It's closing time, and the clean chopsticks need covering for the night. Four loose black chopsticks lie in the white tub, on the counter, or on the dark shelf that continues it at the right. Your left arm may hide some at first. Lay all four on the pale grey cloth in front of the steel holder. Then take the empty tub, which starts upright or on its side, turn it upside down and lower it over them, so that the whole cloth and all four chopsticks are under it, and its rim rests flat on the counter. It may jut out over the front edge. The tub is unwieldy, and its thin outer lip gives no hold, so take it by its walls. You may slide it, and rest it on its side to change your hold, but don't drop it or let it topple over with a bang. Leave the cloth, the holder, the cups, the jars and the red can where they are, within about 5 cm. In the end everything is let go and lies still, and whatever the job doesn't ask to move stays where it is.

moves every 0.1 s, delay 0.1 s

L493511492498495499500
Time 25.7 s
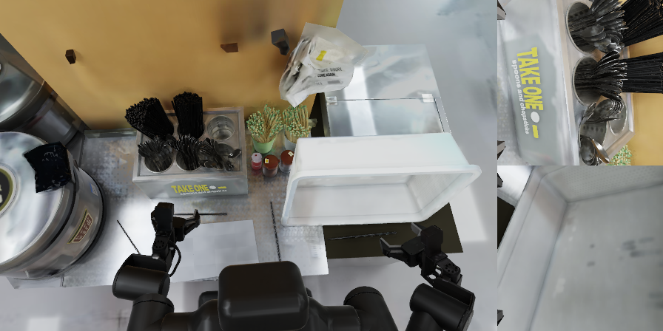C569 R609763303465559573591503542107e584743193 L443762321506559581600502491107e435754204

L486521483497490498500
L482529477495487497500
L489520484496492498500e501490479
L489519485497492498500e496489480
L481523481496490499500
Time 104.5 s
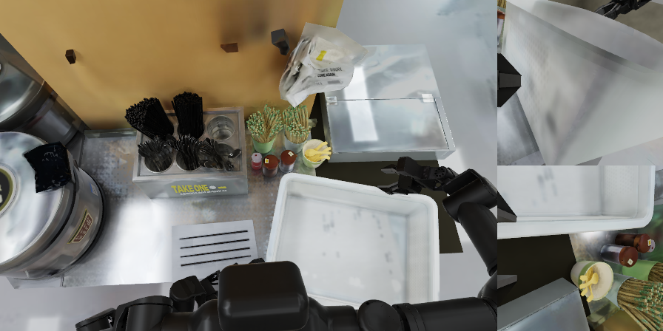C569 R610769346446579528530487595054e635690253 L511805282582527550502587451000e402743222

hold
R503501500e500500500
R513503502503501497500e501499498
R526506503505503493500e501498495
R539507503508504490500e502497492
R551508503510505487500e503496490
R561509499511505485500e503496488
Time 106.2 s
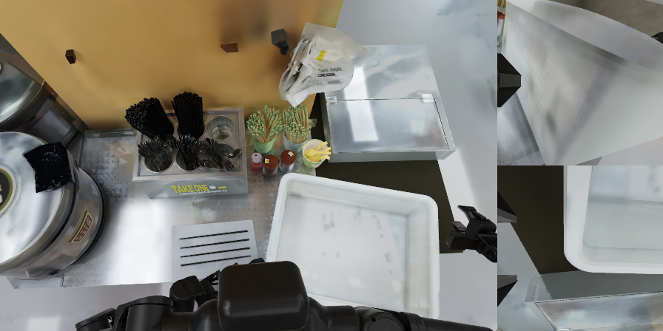C569 R676782312494569572506428570054e636693230 L511805282582527550502587451000e402743222

R496530430502496503500e496517479
R486532429500496505500e495518481
R479530432500496508500e494519483
R474528435499497510500e493521486
R472525441498498511500e493520488
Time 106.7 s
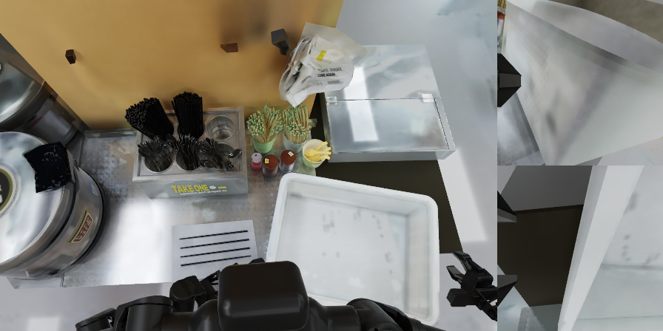C569 R667796278480566573508427568054e634701220 L511805282582527550502587451000e402743222

R470521448498499512500e493519491
R472517456498500511500e493517493
R474514463498500509500e494514494
R479511470498500508500e495512495
R484508478498500506500e496510498
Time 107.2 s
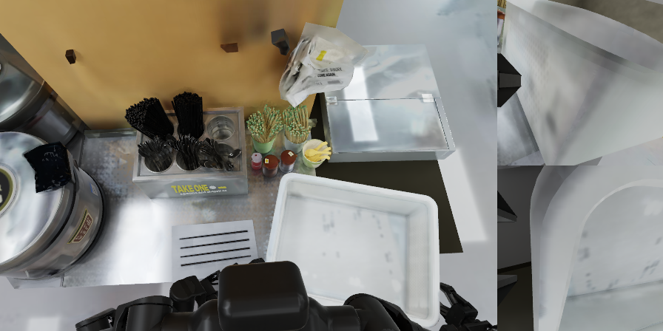C569 R653804258468563571519431569054e631708216 L511805282582527550502587451000e402743222

R492505489499500503500e498506499
R496502495e499503500
hold
hold
hold
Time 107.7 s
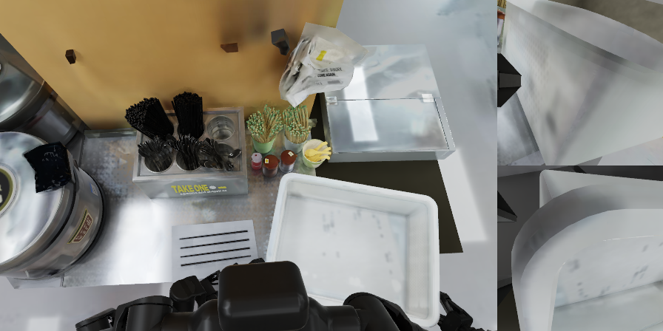C569 R649805254466562571522432570054e630710216 L511805282582527550502587451000e402743222

hold
R497504500500500500460 L504505501
R493509501500501500460 L508509501
R490511502500501500460 L510511501
R490511501500500500477 L509511501
R493508501500500500490 L507509501
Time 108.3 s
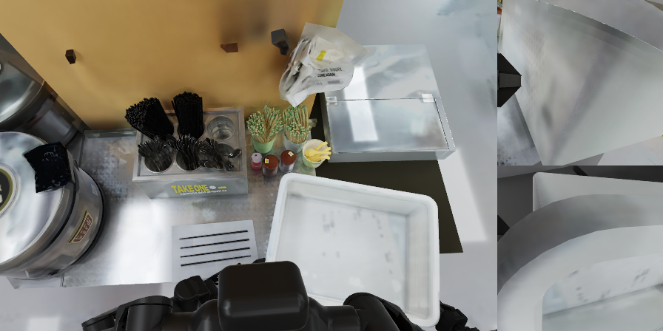C569 R646809254466562571523432570000e629711214 L514809282582526550502587451000e405746223

R495504501 L505504500
R495501501 L504501499
R496500500 L504500499
R495500500 L504501499
R496500500500500501500 L504500498500501500500
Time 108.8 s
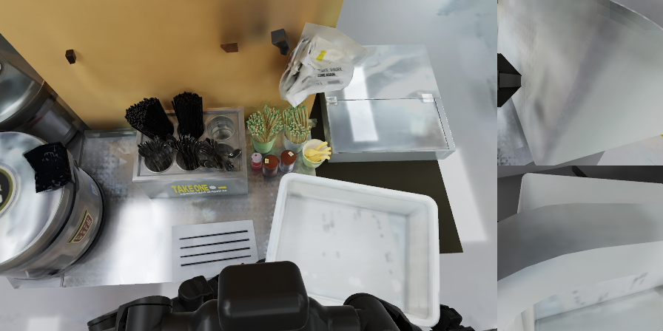C569 R644810255467562571523432570000e629710212 L516810282582526551502587452000e408748223

R495500499 L505499496500502499500
R494500499500499502500 L506497495
R492500499 L507496493499502498500
R491500500499499503500 L509495492499502498500
R489499500499498504500 L510495490499502498500
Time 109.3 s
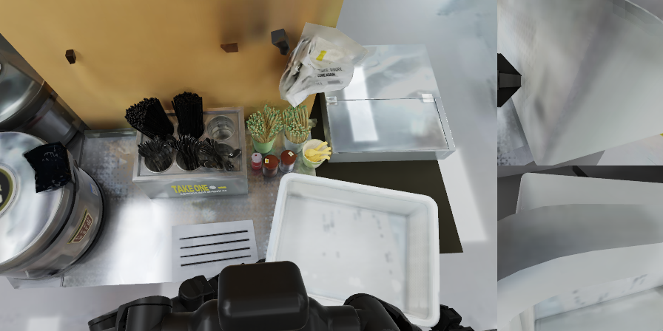C569 R644810255467562571523432570000e629709212 L516810282582526550501588452000e407748223

R488493498500498504500 L509489490502503497500
R488488496500498505500 L508482488504503496500
R488485496500498505500 L508479487505503495500
R488484497500498505500 L509478487506502495500
R489490498501498504500 L509484489503502496500
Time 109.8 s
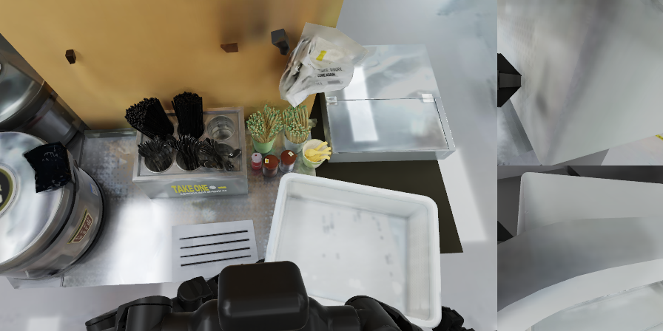C569 R643805253464561570524433571000e630706211 L515806282583520552503591459000e406746223

R489490497501498504500 L509484488502502496500
R488487497500499505500 L508480488504502496500
R488485496500498505500 L508478488506502496500
R487485495500498505500 L507479489506503496500
R487484496500498505500 L507479489505503496500
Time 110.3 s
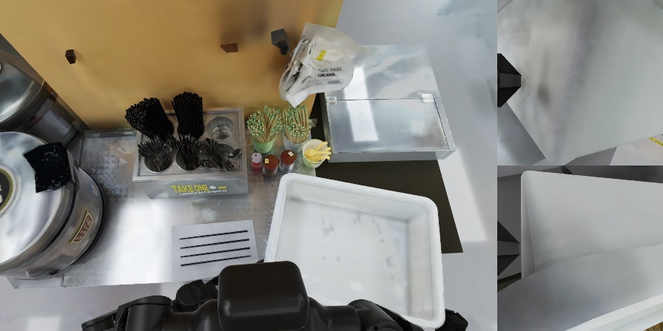C569 R642800251462560571525433570000e631701210 L515800281584514553505594467000e404745221

R487484497501498505500 L507478489505502496500
R487484497501498505500 L507478489506502496500
R487485497501498505500 L506479489506502496500
R487484497501498505500 L506479490505502496500
R487484497501498505500 L506478490505503496500
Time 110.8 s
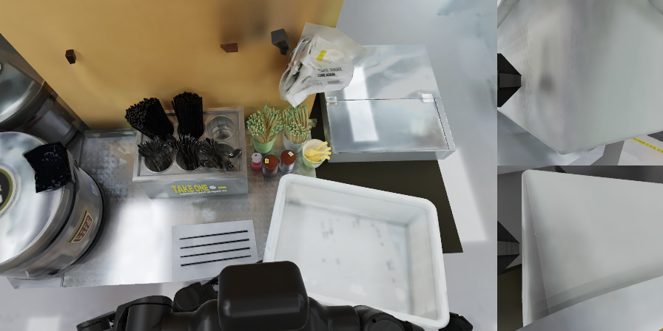C569 R641794249460558571526433569000e632695209 L514794280584507554507597477000e402743221

R487484497501499505500 L506478491506503497500
R487484497501499505500 L506478492506502497500
R487484498501498505500 L506478492505502496500
R487484499501498504500 L505478492505502496500
R486483500502499504500 L505478493506502497500
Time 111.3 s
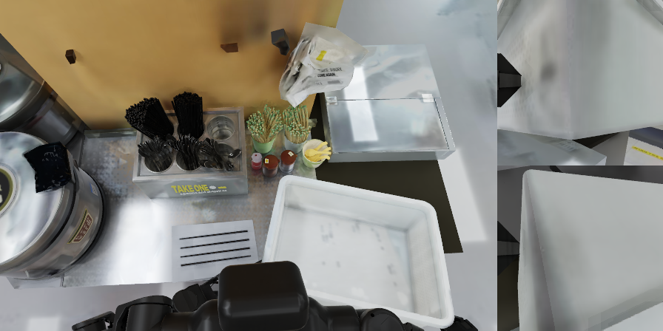C569 R639786248459555572528432568000e631690206 L513786279585499553509599488000e400741220

R487484499502499504500 L505478493506502497500
R487484500502498504500 L505478493506502497500
R486483501502499504500 L505478493506502497500
R486483501502499503500 L505478494506502497500
R486485500502499503500 L505479494505502497500
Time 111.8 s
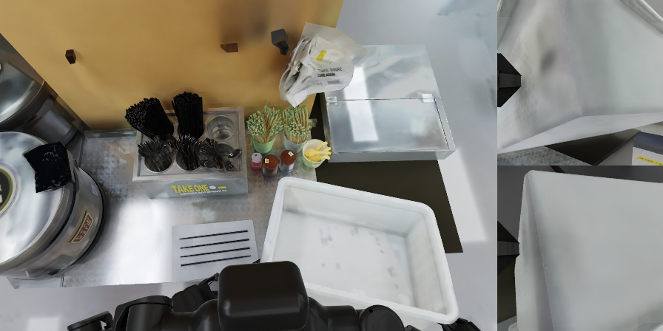C569 R638778247460553575529430565000e629684201 L512778280585491552511599499000e398739220

R487485502502499503500 L505479494505502497500
R486484503502499503500 L505478495506502498500
R486484504503499503500 L504478496506502498500
R486485503503499503500 L504479496506502497500
R486485503503499502500 L504480496506503497500
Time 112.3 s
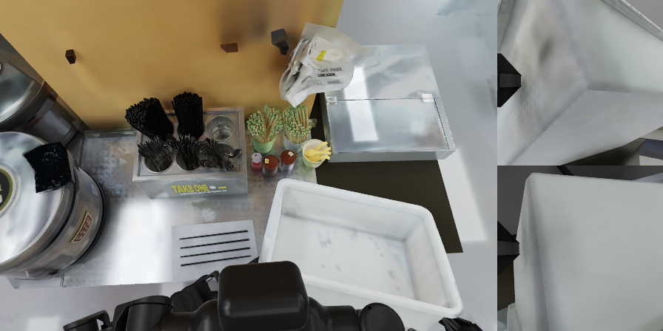C569 R637771247461550578529427562000e626679196 L511771281585485551512599509000e396738221

R486485504503499502500 L504479497507503498500
R486484505504499502500 L504478498507502498500
R486485505504499502500 L504479498507502498500
R486486505504499501500 L504480499507502498500
R485486505505499501500 L503480500507502498500
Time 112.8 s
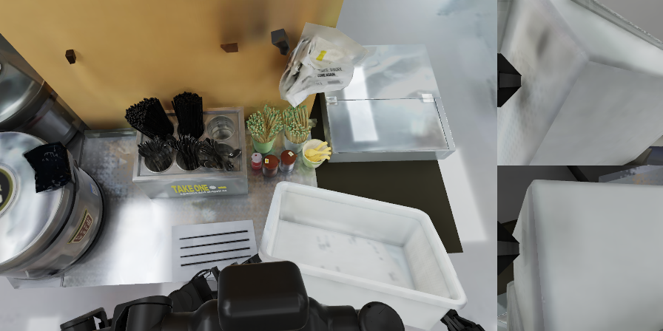C569 R636765248465547581528423557000e623675192 L510765283585480549512597519000e395737222

R485485506505499501500 L503479500508502498500
R486486506505499501500 L504480499508502498500
R486487507506498501500 L504481500507503499500
R486487508507498501500 L504481501506503499500
R486486510507499500500 L503480502506502499500
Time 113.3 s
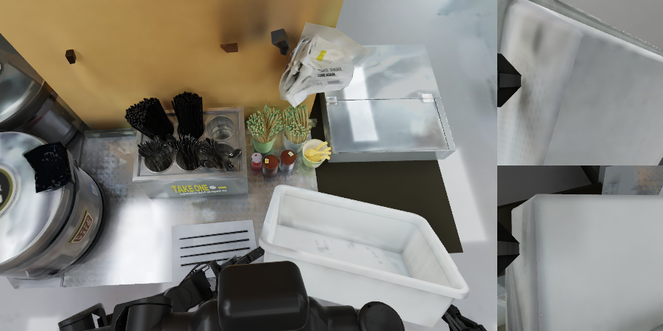C569 R635758251468540586526416549000e618673186 L509757286585473545513594532000e394736224

R487487509506499500500 L504481501506502499500
R487488510507499500500 L505483503504502500500
R488489512508499499500 L505484505502502500500
R489489513508498499500 L505483505
R489489513508498499500 L505484504501502500500
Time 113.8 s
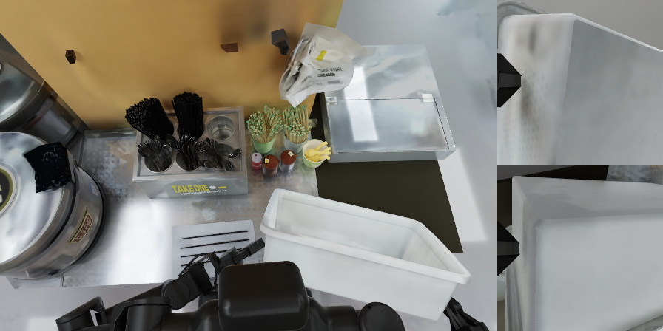C569 R635753254473533590522411539000e614673182 L509752290585472544511592536000e393736226

R490491515507498499500 L506487505
R491494516506498499500 L507489506499502500500
R492495517506498500500 L508490508498502500500
R492495516506498500500 L508490507498502499500
R492496517505498500500 L508491508498502499500
